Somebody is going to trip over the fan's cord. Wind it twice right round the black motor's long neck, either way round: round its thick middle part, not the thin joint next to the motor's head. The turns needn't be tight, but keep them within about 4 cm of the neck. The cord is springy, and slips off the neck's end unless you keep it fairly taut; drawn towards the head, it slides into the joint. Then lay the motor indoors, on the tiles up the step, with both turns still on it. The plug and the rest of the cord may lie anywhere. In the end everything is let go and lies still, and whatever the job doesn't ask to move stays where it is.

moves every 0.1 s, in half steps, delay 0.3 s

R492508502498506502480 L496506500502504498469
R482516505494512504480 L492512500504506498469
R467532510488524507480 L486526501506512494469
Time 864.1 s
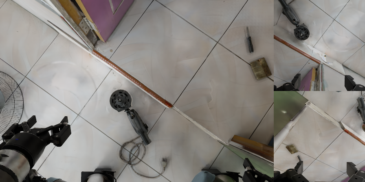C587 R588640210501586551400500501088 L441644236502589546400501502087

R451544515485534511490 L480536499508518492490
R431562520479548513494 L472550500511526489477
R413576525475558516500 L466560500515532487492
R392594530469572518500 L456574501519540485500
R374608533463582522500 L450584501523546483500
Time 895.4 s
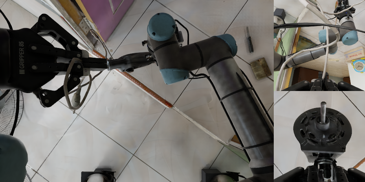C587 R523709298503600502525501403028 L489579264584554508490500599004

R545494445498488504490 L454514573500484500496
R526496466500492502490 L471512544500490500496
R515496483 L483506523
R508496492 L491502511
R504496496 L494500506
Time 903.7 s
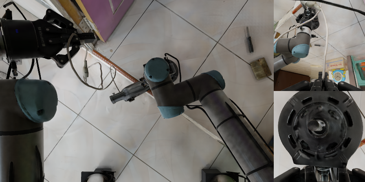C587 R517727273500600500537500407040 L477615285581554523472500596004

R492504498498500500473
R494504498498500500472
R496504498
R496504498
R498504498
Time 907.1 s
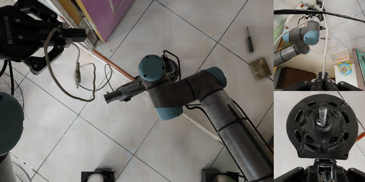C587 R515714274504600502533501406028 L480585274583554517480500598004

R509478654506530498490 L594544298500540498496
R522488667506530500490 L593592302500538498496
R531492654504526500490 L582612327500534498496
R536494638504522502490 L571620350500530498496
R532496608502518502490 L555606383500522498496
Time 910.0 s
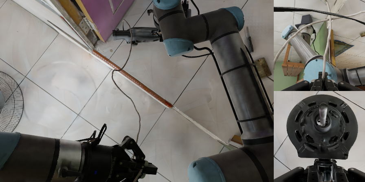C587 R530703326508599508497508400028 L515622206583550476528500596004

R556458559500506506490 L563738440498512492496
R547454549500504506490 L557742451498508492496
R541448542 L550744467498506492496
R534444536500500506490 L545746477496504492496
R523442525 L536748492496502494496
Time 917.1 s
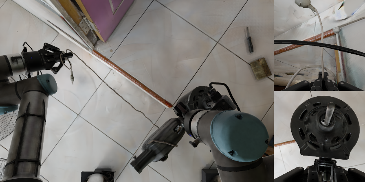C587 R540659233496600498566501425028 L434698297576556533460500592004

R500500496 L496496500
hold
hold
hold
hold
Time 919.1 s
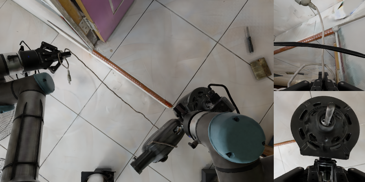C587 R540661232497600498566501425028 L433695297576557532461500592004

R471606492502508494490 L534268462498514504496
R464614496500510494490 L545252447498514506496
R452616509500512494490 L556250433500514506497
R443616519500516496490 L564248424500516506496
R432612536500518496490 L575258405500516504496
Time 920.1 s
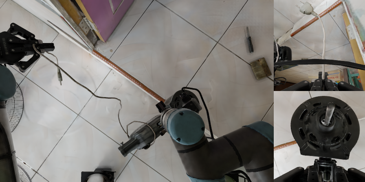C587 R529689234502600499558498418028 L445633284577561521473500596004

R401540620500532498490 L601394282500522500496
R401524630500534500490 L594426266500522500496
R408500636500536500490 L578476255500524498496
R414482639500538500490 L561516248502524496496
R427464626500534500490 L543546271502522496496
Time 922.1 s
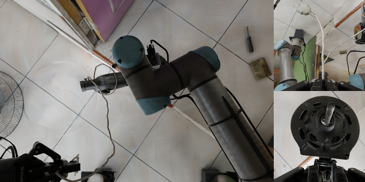C587 R499692275503600498521498402028 L470617210581559501499500600004

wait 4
R504506494500498500490 L507484512500498498496
R507512486502496500490 L511466521
R514524469 L525432543500494498496
R521532455506496502490 L536404560502492496496
R530542428508498502490 L555368585502490494496
R534548404510500501490 L572338606504486492496
R541546381512502501490 L592330629503484488496
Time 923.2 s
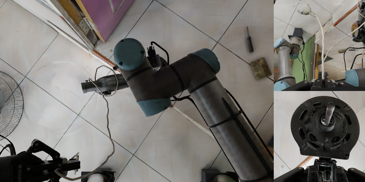C587 R500694274503600498522498403028 L471613213581559502498500600004

R548542365512504499490 L609328646503480486496
R553528353510504501490 L620344665503478484496
R557518344510504501490 L627360679501476484496
R563502340508502502490 L628390697501474484496
R567490338506500502490 L628418709501472486496
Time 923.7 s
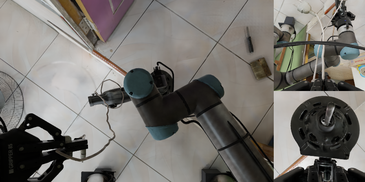C587 R506701259503600503522502403028 L482590230583555509490499599004

R573476343504496502490 L619460723501470488496
R579468349502492502490 L612492732499468490496
R588454361500486502490 L594530737500464494496
R595444370500480500490 L580558740498460498496
R599432382498476500490 L564588737498458502496
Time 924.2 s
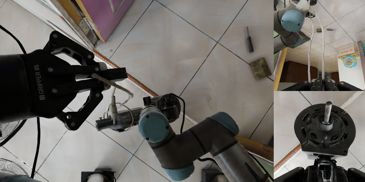C587 R516701236502600507522506403028 L500575260585549521476499597004

R604424390498474500490 L552612731498458502496
R608412399498472502490 L541636720498458504496
R609402405498472502490 L532656710498460504496
R609392413500472502490 L519680689498462504496
R610384421500472502490 L510700674498464504496
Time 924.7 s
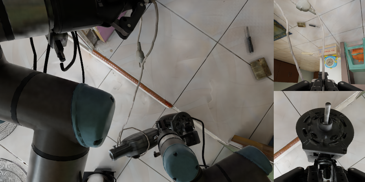C587 R530692217501600507531506405028 L512584296579548538457500590004

R604378432500472502490 L501720648498466502496
R601370442500472504490 L493732627498470502496
R593366452502472504490 L483744593498474502496
R588362461502474506490 L476754566498480502496
R568364472502474506490 L460756532498486502496
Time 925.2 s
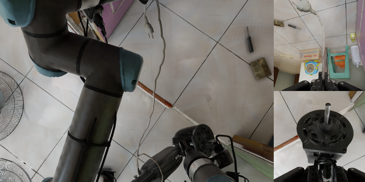C587 R547676204499600506545506411028 L515611324569550552440500580004

R553366481502476506490 L448758505498490500496
R533374490502478508490 L436754472498498500496
R518378497504478508490 L431750444500504500496
R504388502505480510490 L431740414500510500496
R494396504505480510490 L432732392500514500496
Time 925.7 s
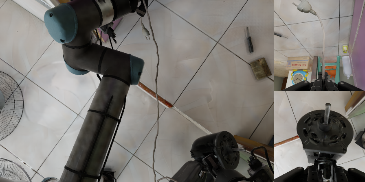C587 R559656199496600507557508418028 L511649334564551558432500574004

R478408507505482512490 L426720370500518500496
R464418508505484512490 L423710354500520500496
R458432506505488512490 L431684356502518498496
R454444505503490512490 L442664361502518498496
R460458502503494510490 L455628382502514498496
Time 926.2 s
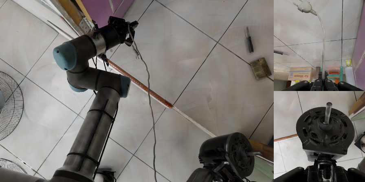C587 R559639199490599508565513425028 L501685321567551555436500577004

R466470502502496508490 L464600402500510498496
R476480501 L476566433500506500496
R484488501 L486540459
R490492501 L493522476
R494496502 L495512488
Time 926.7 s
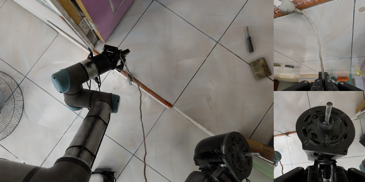C587 R554632200485598509567517428028 L493706304571550550443500582004

R496496500 L498506494
L498504496
hold
hold
hold
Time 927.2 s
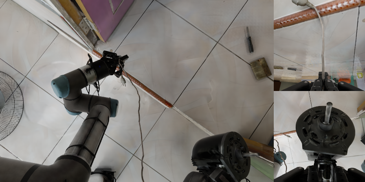C587 R552631200483598510567519428028 L491711298572550549444500583004

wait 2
R509490510502502500490 L500502504
R517478517504504500490 L500506506500496500496
R532456534506508502490 L501514510500494500496
R545438547510512503490 L501522512500490500496
R553424557512516503490 L503526514500488500496
R560416563514518503490 L501530514500486500496
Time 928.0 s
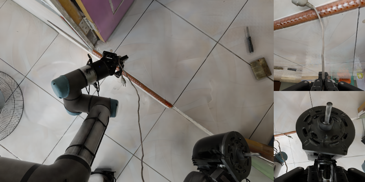C587 R553629201483598511567519428028 L491712298572550549443500583004

R562412566514518503490 L501532516500486500496
R564410566516518503490 L501532516500484500496
R560416563514518503490 L501530514500486500496
R553424557514516503490 L501528512500488500496
R545438545510512503490 L503522510500490500496
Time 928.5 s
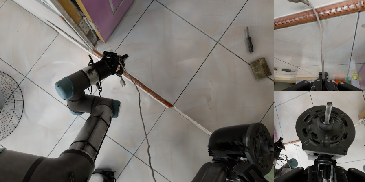C587 R560618210483597518561525425028 L491715301568550553438500579004

R534452536508510504490 L502518508500492500496
R523468523506506502490 L502512504
R515482515 L502508502
R508490508 L502504500
R504496504
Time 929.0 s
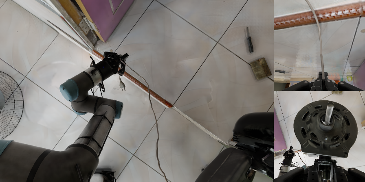C587 R568607218483595526554531422028 L491719302565550558434500575004

R502498502
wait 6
R488502499500500502490 L485510487
R478504497500500506490 L472520474500502500496
R454508495503500510490 L449540447500506500496
R433512492503500514490 L429558424500508500496
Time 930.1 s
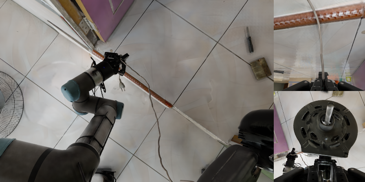C587 R569605219483595528553533422028 L491720303564550558433500574004

R407516487501500518490 L409586391500510500496
R389520484499498522490 L398610364500514500496
R367528494498502526490 L395640354500518500496
R354536505496504530490 L397664354500520500496
R340542535494512532490 L410686359500526500496
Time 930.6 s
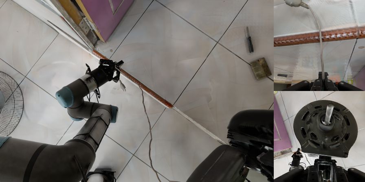C587 R562607219478593529551536422028 L483727294566550556435500576004

R331546562492518535490 L420700364500530500496
R342534609490524529490 L460694364500536500496
R357522651485530523490 L494684360500540498496
R381510689483534515490 L530650360502542498496
R401498718482536507490 L554618361502542498496
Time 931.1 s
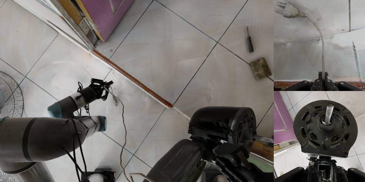C587 R540612222465589528542542420028 L469753273572551548445500583004

R416498735482540499490 L582584355502544498496
R424500745484542493490 L603558348502546496496
R431508751485546487490 L627524338502548496496
R437516752485548481490 L642498329502550494496
R459534751487550477490 L656468331502550492496
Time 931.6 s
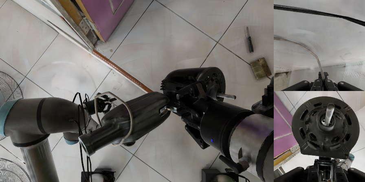C587 R523613251463589527524537410028 L473774252581550531464500593004

R481550750490550473490 L665448334502552492496
R510580740492550472490 L661432340500550492496
R534602730494548472490 L655422347500550492496
R561622715494544474490 L642408359500548492496
R582634704497542476490 L631394370500548492496
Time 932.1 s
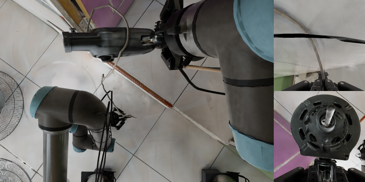C587 R515614285477593528506530405028 L492775229587548512486500599004

R609644686497538478490 L624380387500546492496
R626650671497534482490 L620372397500544492496
R627642645497530484490 L605370412500540494496
R620634625497526486490 L589370421500534496496
R598610594497520490490 L568386438500528498496
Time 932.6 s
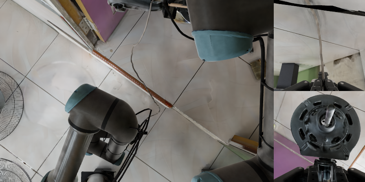C587 R524633322498596528485527405028 L517760206589544487515500599004

R578592572498516492490 L551400451500522498496
R553562547498510494490 L532430468500514500496
R534540528500506496490 L519456481500508500496
R519522515 L509474489
R510512507 L504488496
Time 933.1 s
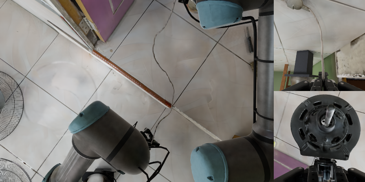C587 R540652340508596526475527407028 L529742196586542472531500595004

R506506502 L502494500
hold
hold
R500496498
R500492498
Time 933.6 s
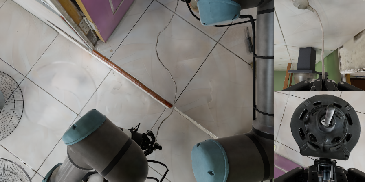C587 R543656342509596526474527407028 L531738194585542469534500594004

R500494498
R498496500
hold
hold
hold
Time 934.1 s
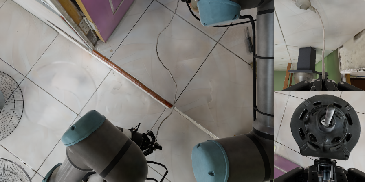C587 R544656342510596526474528408028 L531738194585542469534500594004

hold
R498506500
R498506500
R498506500
R500504500
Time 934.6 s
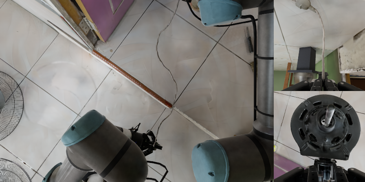C587 R544655342510596526474528408028 L531738194585542469534500594004

hold
hold
hold
hold
hold
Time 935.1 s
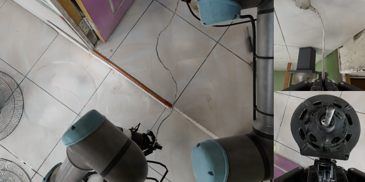C587 R544656342510596526474528408028 L531738194585542469534500594004

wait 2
R503504510500492498490 L492498498
R503512518502484498490 L482498497500504502496
R506528538502470494490 L464498496500506502496
R507544554504456492490 L450496497502508504496
R508552560501452490490 L446496497502508504496
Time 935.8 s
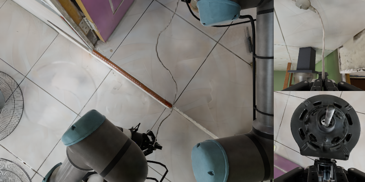C587 R544656342510596526474527407028 L531738194586542470534500594004

R508552560503452490490 L446496497502508504496
R507546550501458490490 L454496497502506504496
R506536542502466492490 L462496498
R506526528502478494490 L474498498
R503518518500486496490 L484498499
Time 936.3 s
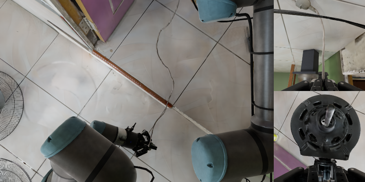C587 R544661350508595529495530405028 L524738194583544467537500593004

R503510510500492498490 L492498498
R500508506 L496498500
R500504504
R500504502
hold
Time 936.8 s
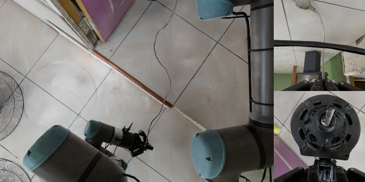C587 R545665353507595531508530405028 L520737193583545466538500592004

hold
hold
hold
hold
R491486490 L490520503
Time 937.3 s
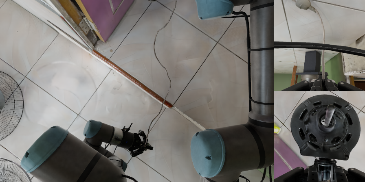C587 R545665354507595531508530405028 L520737193583545466538500592004

R481472481500500502490 L478540507500496500496
R459444456502498504490 L455574513500490502496
R438416436502498508490 L433600520500484502496
R410380403503496510490 L396624534500478504496
R389356378503494512490 L367640548502472506496
R373344355501492514490 L339636556502468508496
R364336340501490514490 L321628561503466510496
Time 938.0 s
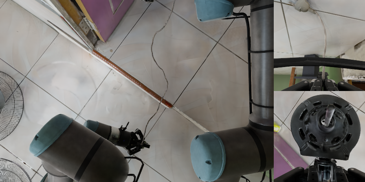C587 R541660350505595531508530405028 L515744195583545469535500594004

R379334321499486516490 L318612567501462512496
R396338304499484518490 L318600575501460512496
R421346286499482522490 L316580581501456512496
R443356273500480526490 L315562587501452510496
R468382257500478528490 L311550597501450510496
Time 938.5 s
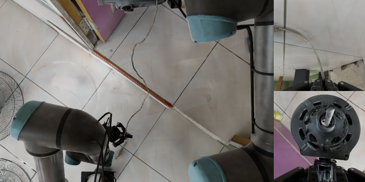C587 R524639329497595531510531405028 L492764204585549484519500598004

R485404246502476528490 L310542607498448508496
R517432241504474528490 L325528619498446506496
R543454239506472528490 L339514626498446504496
R556472260507474522490 L373500622500452502496
R563482284507476518490 L403490616500456502496
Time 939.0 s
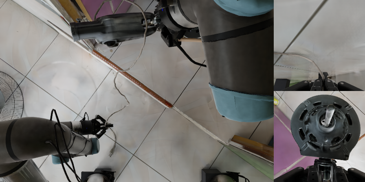C587 R516619295482594529516532406028 L465773218584554505494500600004

R552490325507482512490 L433486594500466502496
R542494361506486508490 L458484577500474500496
R527496406506490504490 L477490549500482500496
R517498443504494502490 L488494531500490500496
R508498469 L493498516
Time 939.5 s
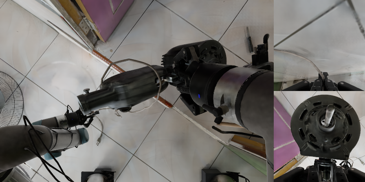C587 R523614261469591528524536410028 L446773236580555525470500595004

R503496486 L496500508
R502496492 L498502504
R500496496
R500496498
hold
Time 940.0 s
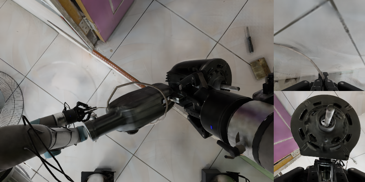C587 R526614252467590528527538411028 L444772241578555529465500594004

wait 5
R505500480502498500490 L501494510500496500496
R512500459 L501490522500492498496
R523500420504494500490 L505478546500486498496
R535498388506490500490 L508466566502480498496
R558494354508486498490 L524436607502474496496
R578490331508484496490 L538408638502468494496
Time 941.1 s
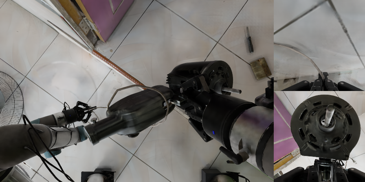C587 R526613250466590529527539412028 L444772242578555531463500593004

R601476336506482492490 L567380656504466494496
R615462347503482488490 L592356665506464494496
R621454377499484484490 L612346668506468494496
R622450403497488482490 L624344669506470494496
R618454435495492482490 L634352674506474494496
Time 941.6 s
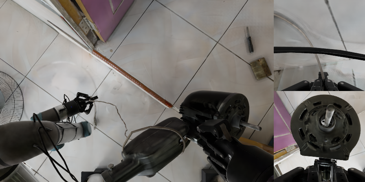C587 R536611229466589530534542416028 L448763258573554541451501587004

R614460459493494482490 L639362678506478494496
R613468475491498481490 L649372680504480494496
R613472485489500479490 L659380677504482494496
R608478492487502479490 L661380677504482496496
R602482494485504479490 L661378675502484496496
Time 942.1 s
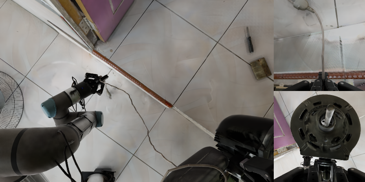C587 R554604216472592528542538418028 L466741284567551553438500579004

R588490495485506479490 L655370675502486498496
R576498496487508481490 L647362676502488498496
R564512494487510481490 L644360674500492500496
R554526495489514481490 L642360674500492500496
R544538493491516483490 L638354672498494502496
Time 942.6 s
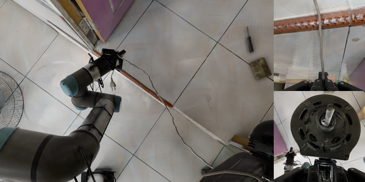C587 R570600214483596522545528415028 L489724311563549559431500573004

R534550494491516484490 L634346670
R519560491493518486490 L626332661496498504496
R509568487495518488490 L617324651494498504496
R499574486497516490490 L604328626494500504496
R491576484498516492490 L590336605494500504496
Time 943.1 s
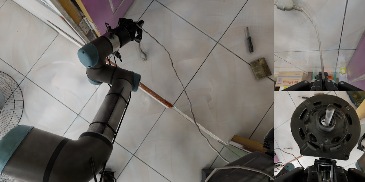C587 R578604214493598518541519411028 L510703338561550562429500570004

R489568487498512494490 L571362578494500504496
R487558489498510494490 L555388557494500504496
R492542492498506496490 L536424536
R494528494 L523454521
R496516496 L513476509
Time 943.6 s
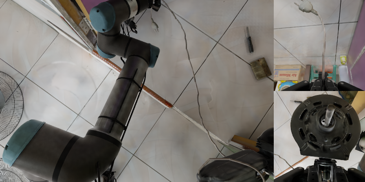C587 R578614212499599517534516407028 L525679357559553561428500570004

R498510496 L508488504
R500506498 L504496502
R500504498
hold
L498504498
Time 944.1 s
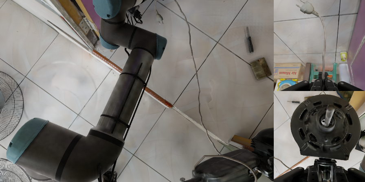C587 R577617211501599517532515407028 L528671361559555560428500570004

L498504498
L498504498
hold
hold
hold
